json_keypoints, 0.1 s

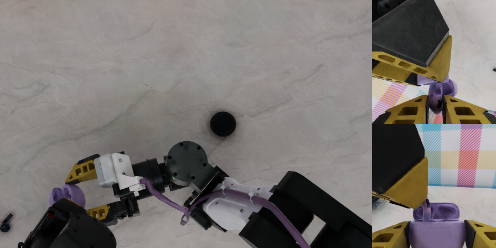R 274 156 119, -18 98 6, 98 18 0, 49. L 250 168 148, 61 8 -79, -63 66 -42, 12. Camera 180 -3 780, 28 -3 -96, -10 -100 0
{"right": {"points": [296.2, 38.1, 111.5, 240.6, 149.6, 119.0, 308.3, 162.1, 118.7]}, "left": {"points": [176.6, 157.9, 243.0, 239.5, 178.5, 141.7, 259.8, 157.4, 155.1]}}

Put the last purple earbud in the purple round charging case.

{"right": {"points": [296.2, 38.1, 111.6, 261.0, 153.4, 119.0, 288.0, 158.4, 118.8]}, "left": {"points": [177.5, 156.5, 244.0, 244.3, 170.4, 144.8, 256.8, 157.4, 153.4]}}
